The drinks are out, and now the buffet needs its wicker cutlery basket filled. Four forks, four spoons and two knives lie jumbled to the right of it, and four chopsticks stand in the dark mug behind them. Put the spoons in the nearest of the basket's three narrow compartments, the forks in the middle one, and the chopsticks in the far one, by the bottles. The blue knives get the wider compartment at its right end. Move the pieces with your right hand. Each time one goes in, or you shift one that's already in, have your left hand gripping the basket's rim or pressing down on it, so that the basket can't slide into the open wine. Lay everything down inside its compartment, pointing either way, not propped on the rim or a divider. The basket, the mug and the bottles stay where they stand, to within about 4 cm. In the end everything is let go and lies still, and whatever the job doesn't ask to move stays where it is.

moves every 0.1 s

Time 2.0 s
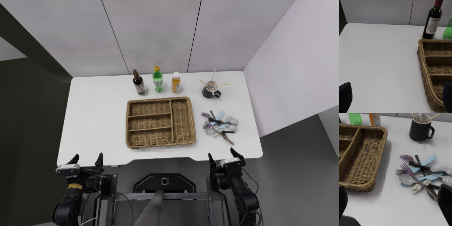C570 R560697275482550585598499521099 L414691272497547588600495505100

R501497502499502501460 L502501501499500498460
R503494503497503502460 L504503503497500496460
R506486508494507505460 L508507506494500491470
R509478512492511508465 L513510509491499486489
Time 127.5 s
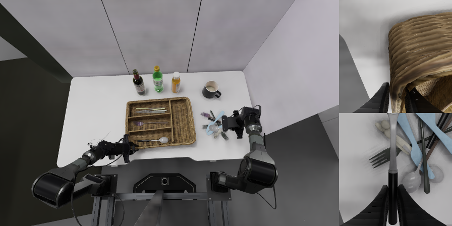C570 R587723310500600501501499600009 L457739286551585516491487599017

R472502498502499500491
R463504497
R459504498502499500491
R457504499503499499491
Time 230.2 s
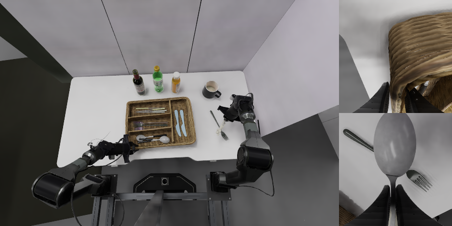C570 R579722322500600500585499448006 L457739286551585516491487599017

R461503489498476502495
R461503489498476503495
R461503489498476503495
R461503489498476503495
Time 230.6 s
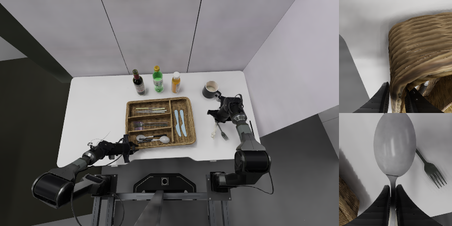C570 R566722319498600499596502474006 L457739286551585516491487599017

R461503489498476502495
R461503488499476502495
R462504488499476502495
R462504488499476502495
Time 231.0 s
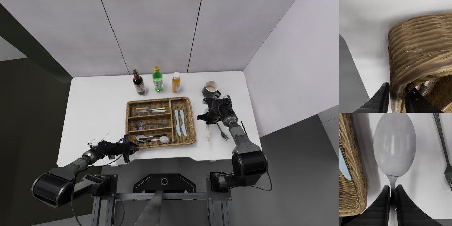C570 R555722317496600498600504498006 L457739286551585516491487599017

R462503490499476503495
R462503490500476503495
R462503491500476503495
R462503492500476503495
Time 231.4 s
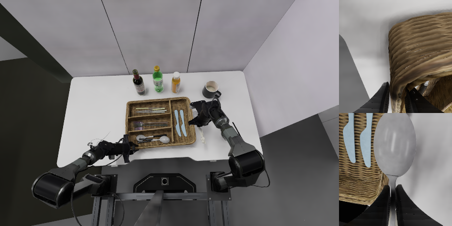C570 R542721314493600497596508526006 L457739286551585516491487599017

R462503493501476503495
R461503494501476503495
R461504495501476503495
R461504495501476503495
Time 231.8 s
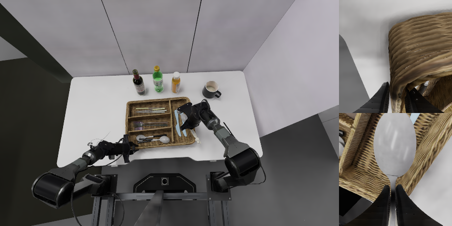C570 R528721311490599496583511555006 L457739286551585516491487599017

R461504495502476503495
R460504495502476503495
R460504495502476503495
R460503495502476503495
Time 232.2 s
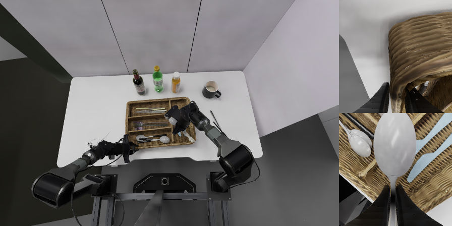C570 R516721309488599495566512574006 L457739286551585516491487599017

R461503495503477503495
R461504494503477503495
R460504494503477503495
R460504494503476503495
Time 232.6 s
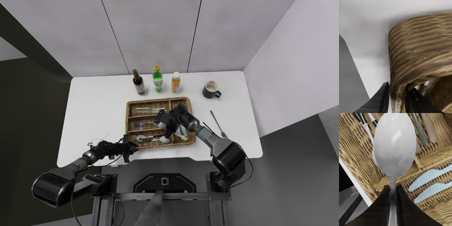C570 R502721306485599495540511591006 L457739286551585516491487599017

R460504495503476504495
R461504494503476504495
R461504494503476504495
R460504494503477503495
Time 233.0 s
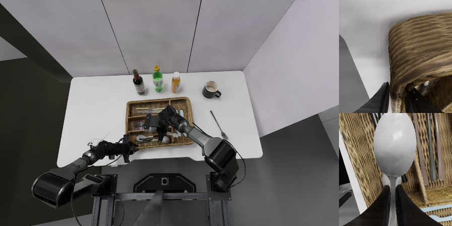C570 R488721305481598494513508599006 L457739286551585516491487599017

R462506494503477503495
R464508493503478502495
R472516494500482500495
R479523495499486498495
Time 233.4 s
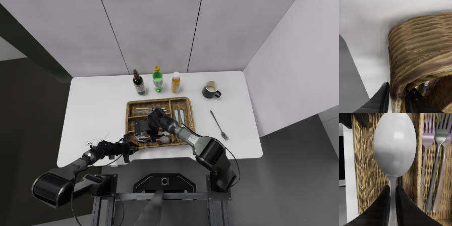C570 R477723303480598492489505599006 L457739286551585516491487599017

R489531497497492496495
R495534499496496495495
R498532500496498495495
R498521500498499497495
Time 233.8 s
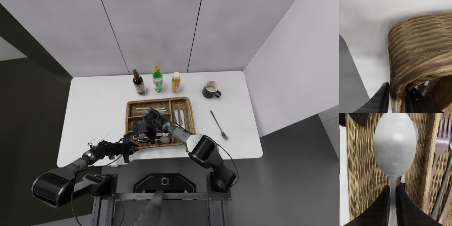C570 R475732302486598488484510598006 L457739286551585516491487599017

R499517501499500498495
R498516501
R499518501499500498495
R499518501
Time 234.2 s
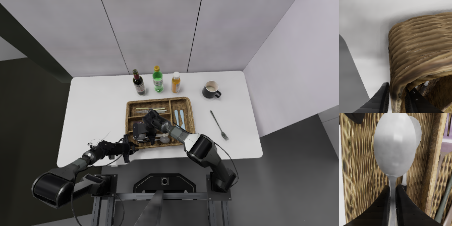C570 R476735302488598486484512598006 L457739286551585516491487599017

R499517501
R499515501
R499515501
R500516501499500499495
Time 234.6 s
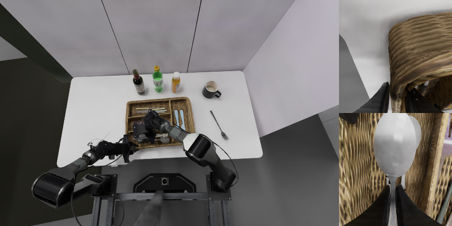C570 R475738302488598486483512598006 L457739286551585516491487599017

R501515499
R501512499
R501509500
R501508500
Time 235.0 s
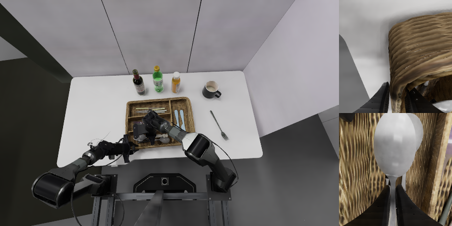C570 R475740302489598486483512598005 L457739286551585516491487599017

R501508500
R501508500
R501506500
R501505499
R501503499
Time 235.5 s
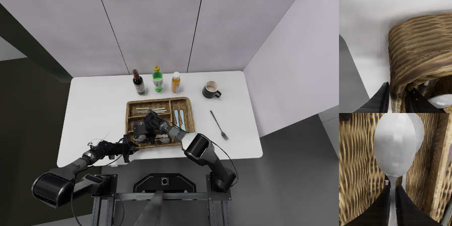C570 R475741302489598485483513598005 L457739286551585516491487599017

hold
hold
hold
hold
R500500500500500500515
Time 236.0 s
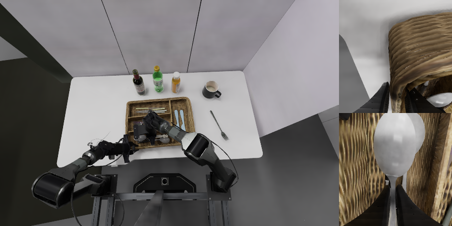C570 R475741302489598485483513598007 L457739286551585516491487599017

R500500500500500499515
R500500500500500499510
hold
hold
